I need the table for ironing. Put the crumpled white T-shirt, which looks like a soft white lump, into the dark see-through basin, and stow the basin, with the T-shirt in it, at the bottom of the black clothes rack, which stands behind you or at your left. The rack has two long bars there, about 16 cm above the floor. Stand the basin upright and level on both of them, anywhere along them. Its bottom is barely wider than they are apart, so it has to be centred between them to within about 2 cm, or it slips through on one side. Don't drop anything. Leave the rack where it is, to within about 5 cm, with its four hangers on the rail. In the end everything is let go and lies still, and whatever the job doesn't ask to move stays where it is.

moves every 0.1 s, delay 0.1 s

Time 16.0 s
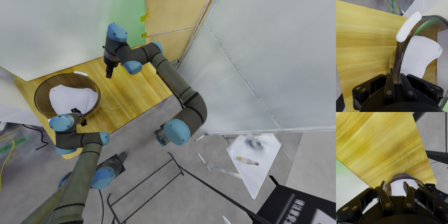C568 R440662358465594498506500400062 L395711291477593530445462574014

L490472465501474501490
L488483464500473501490
L488487464501473500490
L487491467501473500490
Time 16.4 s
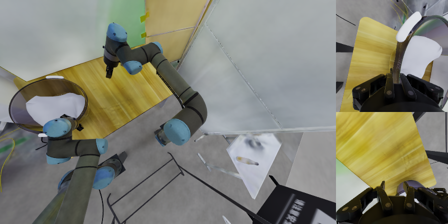C568 R440662358465594498506500400062 L391703278468592521424462552014

L486492467501472500490
L484494466500472501490
L483492466501472501490
L482494465501473501490
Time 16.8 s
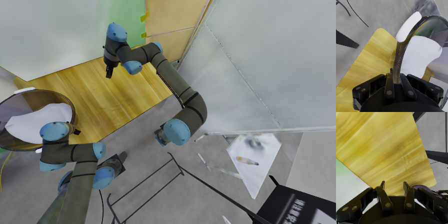C568 R440662358465594498506500400062 L385702265462592508411461523014

L482494465501473500490
L481496463501473500490
L480496463501472501490
L478498460501472501490
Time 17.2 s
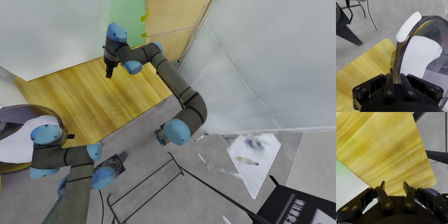C568 R440662358465594498506500400062 L379701251462592496408462491014

L478498459500473501490
L477499454500473500490
L478500453500473500490
L477503450501472500490
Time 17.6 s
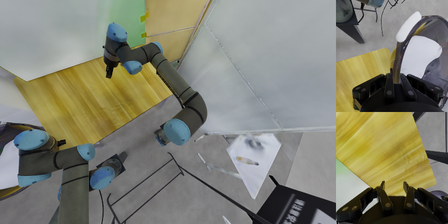C568 R440662358465594498506500400062 L371701235465592483417461461014

L478505449500473501490
L479508446500472501490
L480510446500473501490
L482515445501472500490
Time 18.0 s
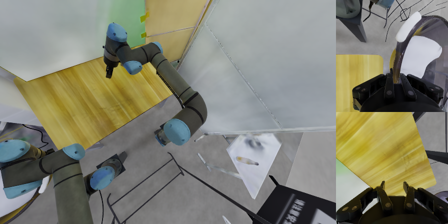C568 R440662358465594498506500400062 L363704216473592472435461435014

L484518446500473500490
L488523447500473500490
L490526450500474501490
L494524461500479501490
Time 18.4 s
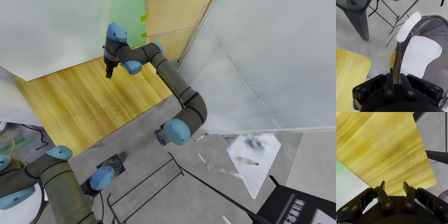C568 R440662358465594498506500400062 L359711197484592465460461417014

L496520471500484500490
L498510486500492500490
L498504493500497500490
hold
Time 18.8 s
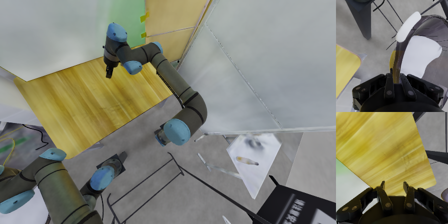C568 R440662358465594498506500400062 L358716190489592463473461412014

hold
hold
hold
L499507491500495501490
L500514482500490501490
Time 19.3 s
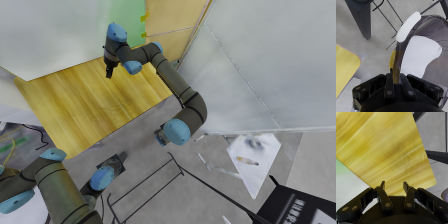C568 R440662358465594498506500400062 L357717189489592463473461412014

L502528467500481500490
L503535460500477500490
L506544454500473499490
L508545454500473500490
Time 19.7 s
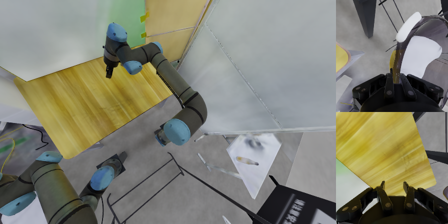C568 R440662358465594498506500400062 L358728176498592461497461408014

L511547454500473500490
L513546455500473500490
L516547455500473500490
L519546456501473500490
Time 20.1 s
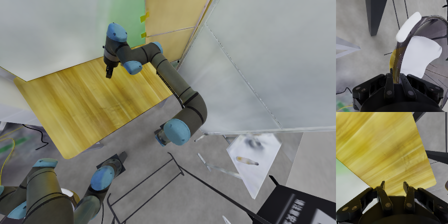C568 R440662358465594498506500400062 L362745160512592463529461413014

L523546456501473500490
L525545456501473499490
L529545456500472499490
L532545456500472500490
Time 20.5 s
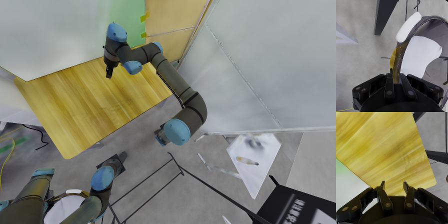C568 R440662358465594498506500400062 L370761143523592469556461427014

L538545457500472500490
L542546457500473500490
L549546460500474500490
L552546461500474500490
